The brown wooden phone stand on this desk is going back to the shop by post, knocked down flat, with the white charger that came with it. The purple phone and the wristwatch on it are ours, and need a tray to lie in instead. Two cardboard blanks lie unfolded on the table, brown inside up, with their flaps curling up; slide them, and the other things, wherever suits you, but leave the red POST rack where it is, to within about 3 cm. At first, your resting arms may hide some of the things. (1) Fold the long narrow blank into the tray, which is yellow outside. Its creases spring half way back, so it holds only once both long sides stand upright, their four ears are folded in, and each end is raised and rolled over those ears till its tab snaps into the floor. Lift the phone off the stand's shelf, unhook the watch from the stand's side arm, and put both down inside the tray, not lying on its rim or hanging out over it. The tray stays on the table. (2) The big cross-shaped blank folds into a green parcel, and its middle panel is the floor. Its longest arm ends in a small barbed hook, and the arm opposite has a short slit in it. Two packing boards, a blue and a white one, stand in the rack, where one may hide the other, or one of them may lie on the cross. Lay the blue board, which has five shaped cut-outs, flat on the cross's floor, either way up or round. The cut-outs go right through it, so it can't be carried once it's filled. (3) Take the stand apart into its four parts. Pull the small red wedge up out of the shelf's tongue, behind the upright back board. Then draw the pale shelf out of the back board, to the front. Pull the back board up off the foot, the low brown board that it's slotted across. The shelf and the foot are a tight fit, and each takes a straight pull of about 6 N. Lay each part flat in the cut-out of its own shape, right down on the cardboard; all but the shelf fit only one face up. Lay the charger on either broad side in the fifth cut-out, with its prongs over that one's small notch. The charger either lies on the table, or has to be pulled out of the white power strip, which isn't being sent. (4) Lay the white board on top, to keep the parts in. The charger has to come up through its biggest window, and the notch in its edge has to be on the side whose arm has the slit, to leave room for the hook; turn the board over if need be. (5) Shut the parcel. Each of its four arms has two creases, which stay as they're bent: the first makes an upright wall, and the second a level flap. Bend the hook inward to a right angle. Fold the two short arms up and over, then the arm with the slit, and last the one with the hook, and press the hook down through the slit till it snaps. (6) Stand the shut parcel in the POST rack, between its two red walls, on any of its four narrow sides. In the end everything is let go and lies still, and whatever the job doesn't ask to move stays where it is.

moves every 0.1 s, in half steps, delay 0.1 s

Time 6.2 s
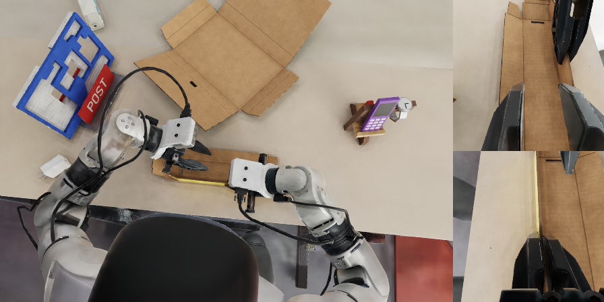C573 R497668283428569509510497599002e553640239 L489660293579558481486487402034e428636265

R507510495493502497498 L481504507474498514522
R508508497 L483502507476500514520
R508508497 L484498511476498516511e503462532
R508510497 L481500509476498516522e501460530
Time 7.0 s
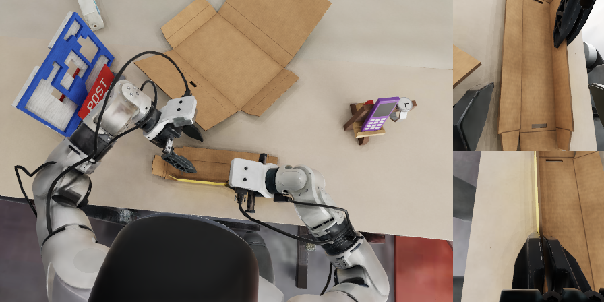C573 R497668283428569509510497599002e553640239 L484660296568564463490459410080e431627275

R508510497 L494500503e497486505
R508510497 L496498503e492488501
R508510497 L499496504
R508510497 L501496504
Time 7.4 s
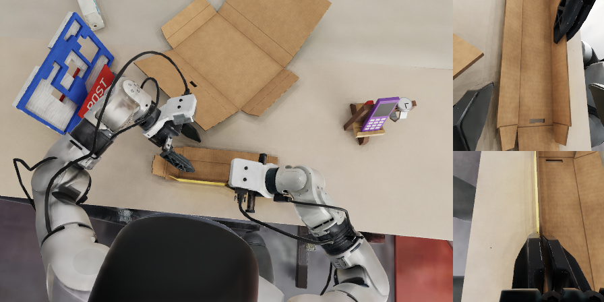C573 R497668283428569509510497599002e553640239 L483661296566564461491455411080e432625276

R508508497 L499496506
R507508495 L501496504
R507510495
R507510495
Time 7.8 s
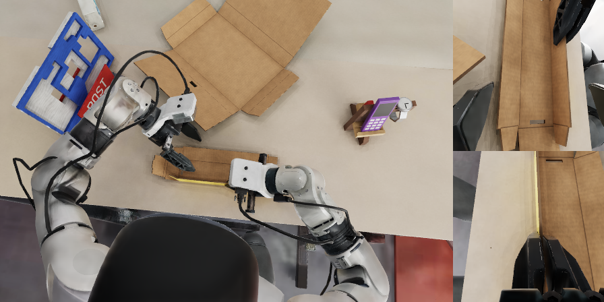C573 R497668283428569509510497599002e553640239 L483660296567564461491455411080e432625277

R507510495
R507510495
R507510495
R507510495
R507510495 L500512500
R507510495 L500526500
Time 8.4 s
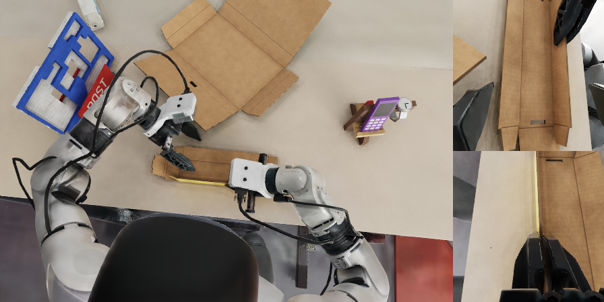C573 R497668283428569509510497599002e553640239 L483660296567564462491455411080e432625277

R508510497 L502536500
R507510495 L502542498
R507510495 L499530484504500499500
R508510497 L495520468508500501500e468500479
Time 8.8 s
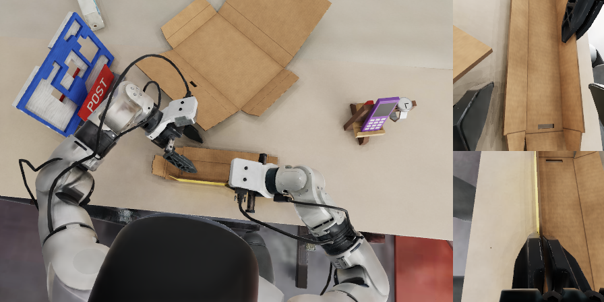C573 R497668283428569509510497599002e553640239 L484665296567563462491455411080e432626276

R507510495 L497504468516500499500e459494474
R507510495 L501496471518502497500
R508510497 L506500473521502494500
R508510497 L504496475527502493500
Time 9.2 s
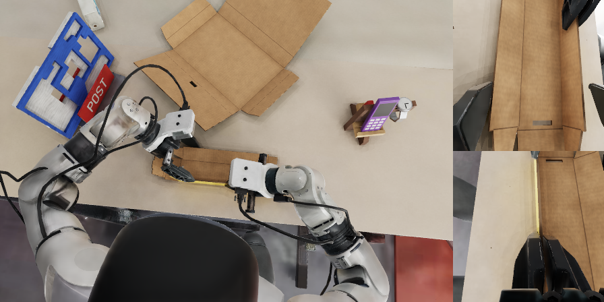C573 R497668283428569509510498600002e553640239 L482667293567568470493466406081e426626272

R508510497 L504500477533504493491
R508510499 L505502479539504494491
R508510501 L506508487537506494482
R508510501 L506514489536506494486
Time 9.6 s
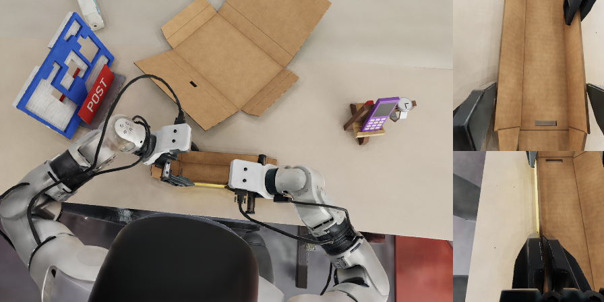C573 R496668282428569507508499600002e553640239 L482667291569571486493487401071e421627266

R508510501497504496498 L507520493520504497489
R508510501 L502520500512502498495
R508510501 L500522500502500500495
R508510501 L498528500
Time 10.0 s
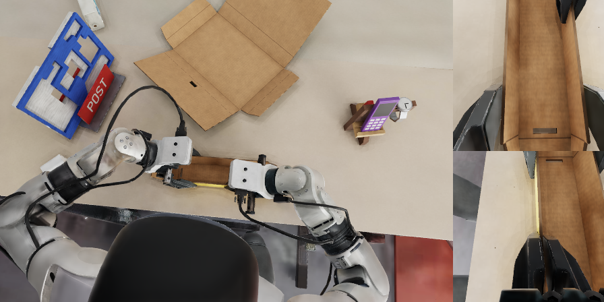C573 R496668282428569507508499600002e553640239 L483669290571570491489499401059e419628262

R508510501 L496524501
R508510501 L494518501
R510510500 L494514501501498504480
R508510501 L494514501501498504480
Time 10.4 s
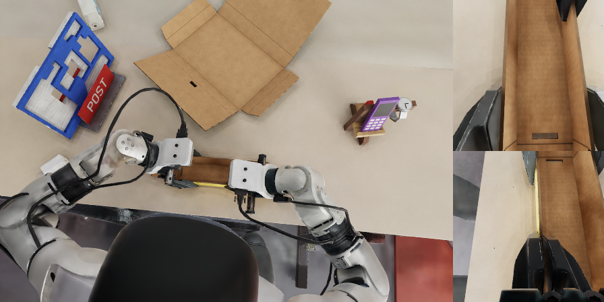C573 R496668282428569508509498600002e553640239 L484670290572569491488499401054e419629262

R508510499 L493514505501496504487
R508510497 L492514501499496506488
R508510499 L494512499499496504488
R508510499 L494512499499498504488
R508510497 L494512501
R508510497 L494512501
R508510497 L494512499
R508510497 L494512499
R508510499 L494512499
R508510499 L494512499
R508510497 L494512499
R508510497 L494512499
R508510499 L494512499
R508510497 L494512499
R508510497495502497514 L494512499
R508510499495502497512 L492512499
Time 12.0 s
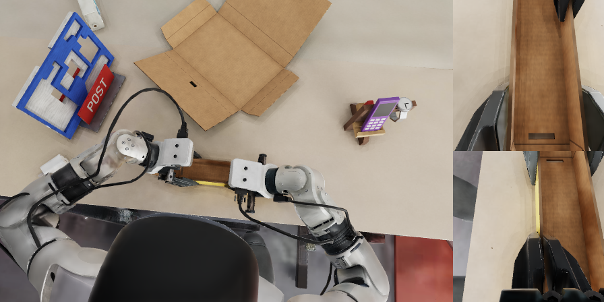C573 R497669283429570508510498600004e553640239 L484670290572569491488500401049e419629262

R508506499496502499508 L494512499
R501494506 L492512499499496504490
R499492506 L492514499499496504490
R499494504 L492512501499496504490
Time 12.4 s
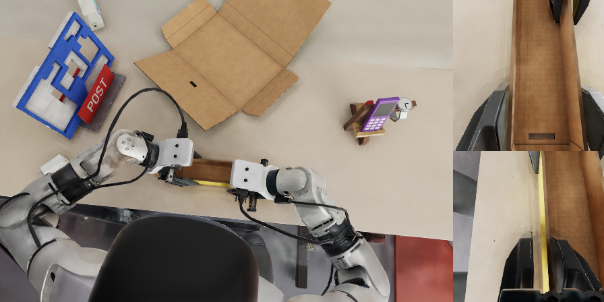C573 R498671282430571507511501599013e553640238 L484670290572569491488500401049e419629262

R511466502 L492514501499496504490
R521440503 L492514499499496504490
R522432498502500500500 L492512499499496504490
R537448502498500488515 L494512499
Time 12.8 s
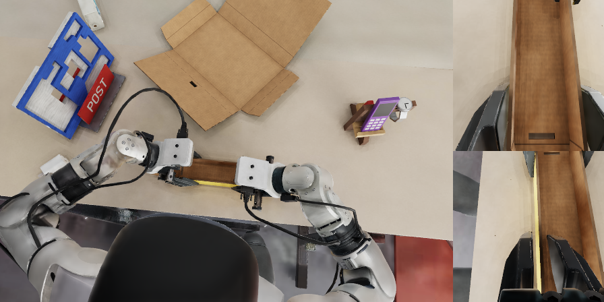C573 R501665282431572508511500599013e555638239 L484670290572569491488500401049e419629262

R558462507496500474515 L492514499499496504490
R546478507497500480509 L492512499499496504490
R543490505497500480518 L492512501
R541496505496500478517 L492514499499496504490
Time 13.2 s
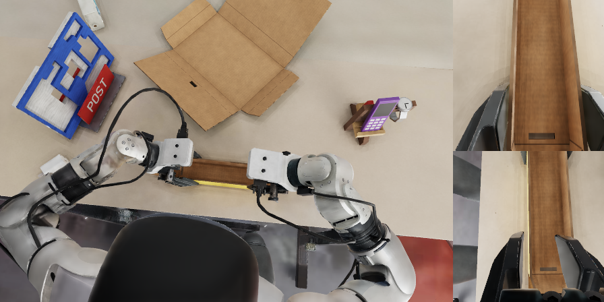C573 R509659283439579507511499599031e559631242 L484670290572569491488500401049e419629262

R550498510496502474510 L492512499499496504490
R534502507495502483500 L492514501499496504490
R529502505496502487517 L492514499499496504490
R527500506498502486517 L492514499499496504490
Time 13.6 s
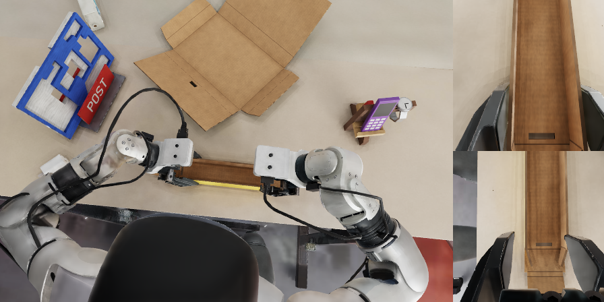C573 R515658284449586505510500600048e561627243 L484670290572569491488500401049e419629262

R530500507498502486509e513468504 L492512499499496504490
R526500508498502488500e511470504 L492514499499496504490
R521500505499502492500 L492514501499496504490
R517502505499502492500 L492514501499496504490
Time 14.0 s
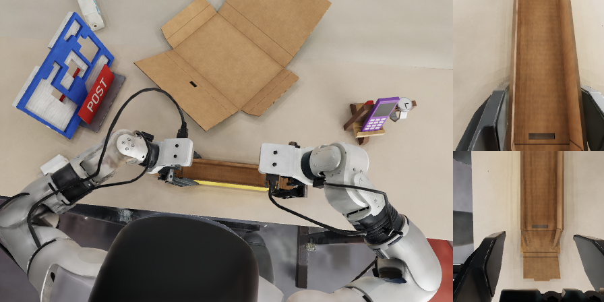C573 R520658285456590504509500600060e563623244 L484670290572569491488500401049e419629262

R519498507501502492500 L492514499499496504490
R519498507498502490500 L494512499
R515498506499502494500 L494512499
R509498507 L492514499499496504490
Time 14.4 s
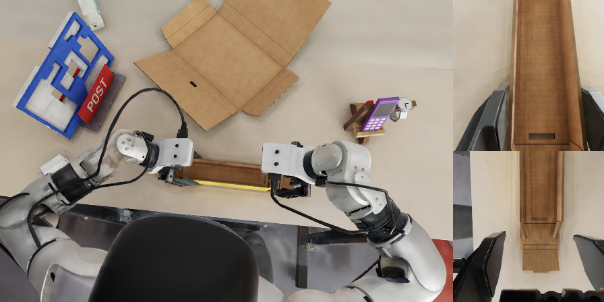C573 R522658285460591503509501600060e563621244 L484670290572569491488500401049e419629262

R507500505e504488499 L492514499499496504490
R507498505e504488499 L492514499499496504490
R505498503 L492514501499496504490
R501498506 L492514499499496504490
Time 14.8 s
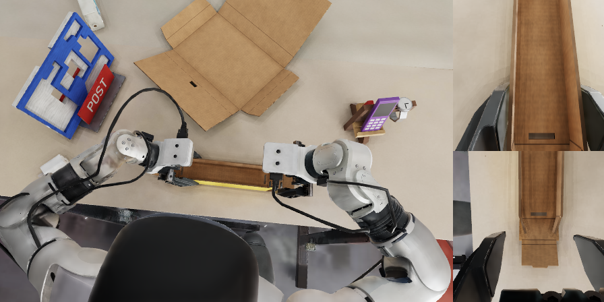C573 R523658285461592503509501600060e564620244 L484670290572569491488500401049e419629262

R501498506 L492514499499496504490
R503498504 L494512499499496504490
L492514499499496504490
L492512499499496504490
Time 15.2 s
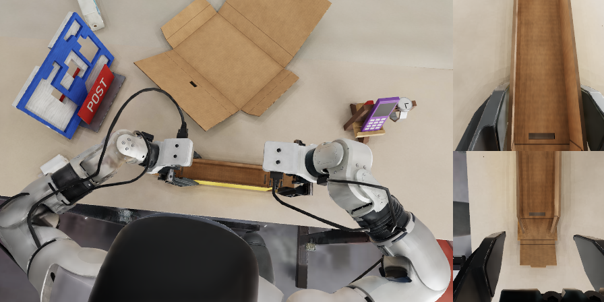C573 R523658285461592503510501600060e564620245 L484670290572569491488500401049e419629262

L494512501
L492514499499496504490
L492514499499496504490
R498520500 L492512501499496504490
R498540500 L492514499499496504490
R498558500 L492514499499496504490
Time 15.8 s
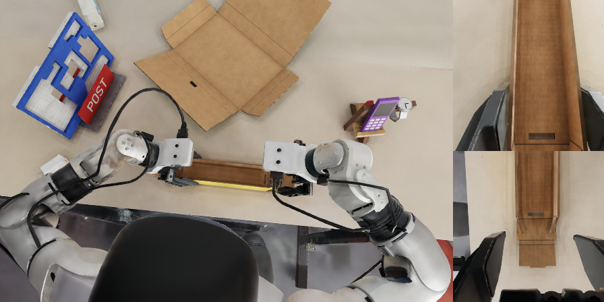C573 R523660286460592504510501599060e564620244 L484670290572569491488500401049e419629262

R498560500500502498500 L492512501499496504490
R498540500500502498483 L492514499499496504490
R500520498500500498483 L492514499499496504490
R500508498500498500490 L492514499499496504490
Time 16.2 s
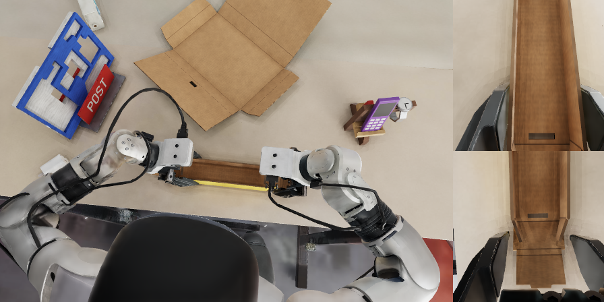C573 R522667286461592504512501599050e563624244 L484670290572569491488500401049e419629262

R497506496 L492514499499496504490
R499506496 L492514499499496504490
R499504496 L492514499499496504490
R495504497500500500481 L492514499499496504490
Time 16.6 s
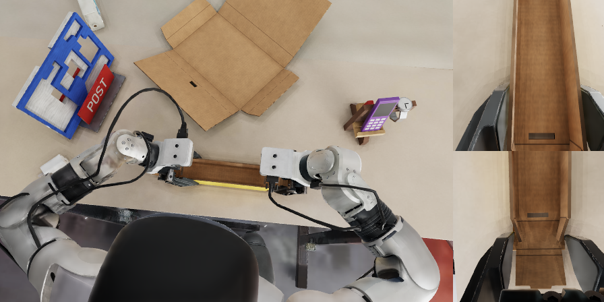C573 R522668286461592504511501599045e563624244 L484670290572569491488500401049e419629262

R494502499500500500481 L492514501499496506490
R486502500500500500479 L492514499499496504490
R478500502500500500488 L492514499499496504490
R472498503500498500488 L492512501
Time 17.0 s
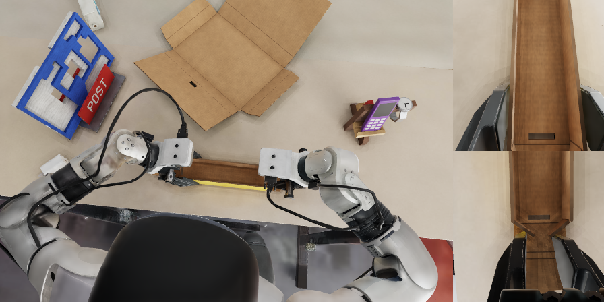C573 R521668286461592504512501599019e562625244 L484670290572569491488500401049e419629262

R468498503500498500493 L492512499499496504490
R480478501 L492514499499496506490
R489458498 L492514499499496504490
R505454495508490501500 L492512499499496504490
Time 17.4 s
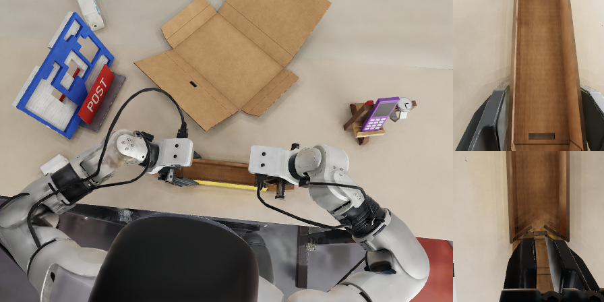C573 R518667287462592504512500599010e561625246 L484670290572569491488500401049e419629262

R512460496514482500500 L492512499
R516472497518478499500 L492514499499496504490
R512480496518478499500 L492512499499496504490
R514488498518478499500 L492512499499496504490
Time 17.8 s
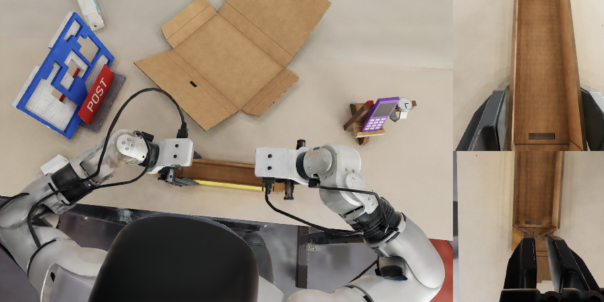C573 R520661286462592508504493600010e563621244 L484670290572569491488500401049e419629262

R512490498520476499500 L492514499499496504490
R514490500524474498500 L492512499499496504490
R518490501528474497500 L492512499499496504490
R518490501530468497500 L492514499499496504490
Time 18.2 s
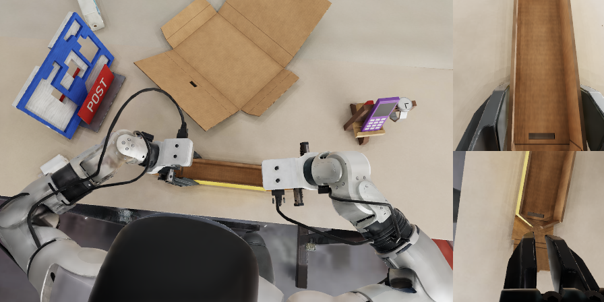C573 R523660285461591513490482598010e566620239 L484670290572569491488500401049e419629262

R519490503532466497500 L492512499499496504490
R521492503534464496500 L492512499499496504490
R520494501534464496500 L492514499499496504490
R518492501532466497500 L492512499499496504490
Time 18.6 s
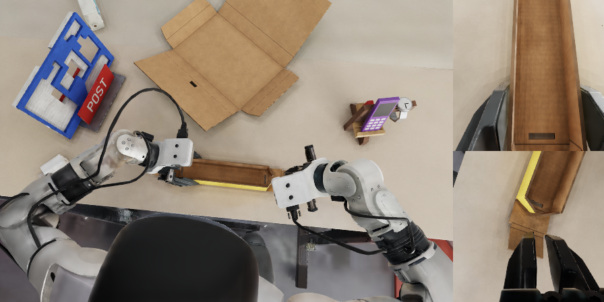C573 R527660285460589521471466589010e568617234 L484670290572569491488500401049e419629262

R516492501528470497500 L492514499499496504490
R516494501526472498500 L492514499499496504490
R516496499526472498500 L492512499499496504490
R518496499526472496500 L492514499499496504490
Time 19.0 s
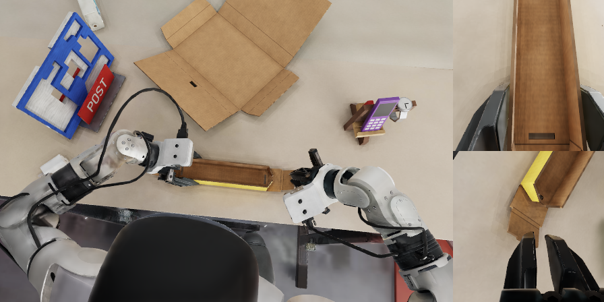C573 R530659285457586528455452575010e568616230 L484670290572569491488500401049e419629262

R520494497526472496500 L492514499499496504490
R520494497526474496500 L492512499499496504490
R520496497524474498500 L492514499499496504490
R520496499524474496500 L492514499499496504490
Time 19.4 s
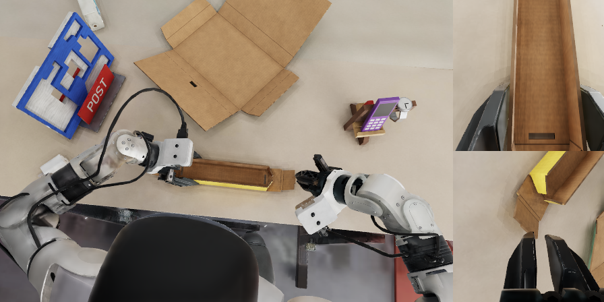C573 R532659284454582534443443559010e569615228 L484670290572569491488500401049e419629262

R520496497524472496500 L492514499499496504490
R512498496516482497500 L492514499499496504490
R512500496516482499500 L492514499499496504490
R512498498518480499500 L492512499499496504490
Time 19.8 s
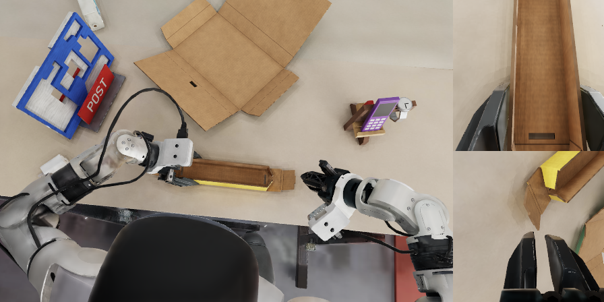C573 R535659284450578537434438542010e569615228 L484670290572569491488500401049e419629262

R512498498514484500500 L492514499499496504490
R508498497506492499500 L492514499499496504490
R504498497 L492512499499496504490
L492514499499496504490
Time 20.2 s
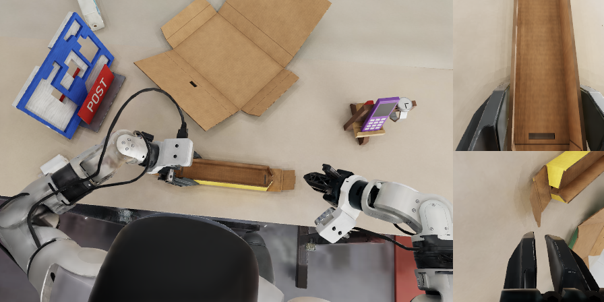C573 R536659284448576538430436532010e568616228 L484670290572569491488500401049e419629262

L492514499499496504490
L492514499499496504490
L492514499499496504490
L492514499499496504490
L492514499499496504490
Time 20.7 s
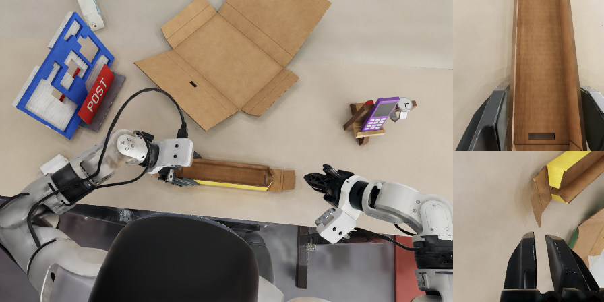C573 R537659284448576539430436532010e568616228 L484670290572569491488500401049e419629262

L492514499499496504490
L492514499499496504490
L492514499499496504490
L492514499499496506490
L492514499499496504490
R508502499510488498500 L492512499499496504490
R514502498522478496500 L492512499499496504490
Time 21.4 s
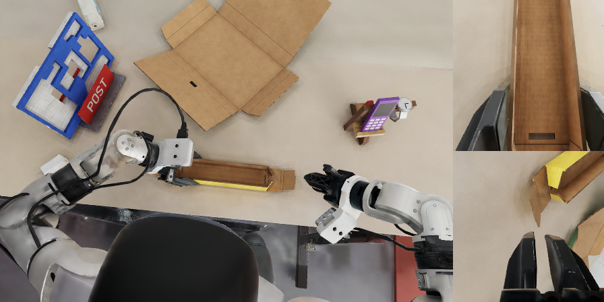C573 R536658284447575539431435531010e568617228 L484670290572569491488500401049e419629262

R520510497523474494500 L492514499497496505490
R520514497521476494500 L492512499499496504490
R516524497513484494500 L492512499499496504490
R512532500509490494500 L494512499
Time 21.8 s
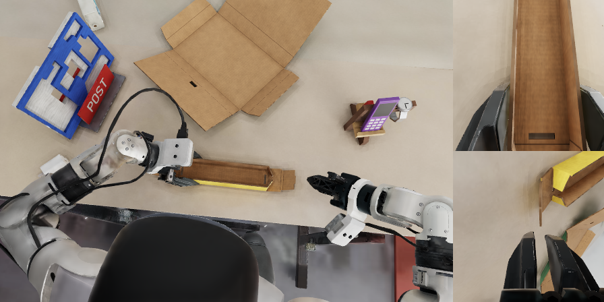C573 R538659283441570540428432513010e567621228 L484670290572569491488500401049e419629262

R506546499503496495500e496510499 L492512499
R502558500e496510499 L492512499
R486544500499500496511 L492512499499496504514
R466524502500498498511 L492512499
